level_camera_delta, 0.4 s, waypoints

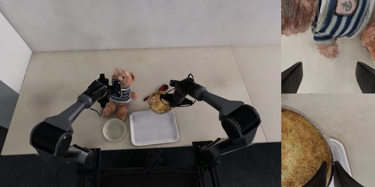R 178 840 373, -7 100 4, 98 8 -20, 8. L -181 794 430, -9 89 46, 3 46 -89, 69. Camera 945, 1 89 46, 100 -1 0

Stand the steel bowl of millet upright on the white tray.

R476491440504476505492 L504503502501502500501
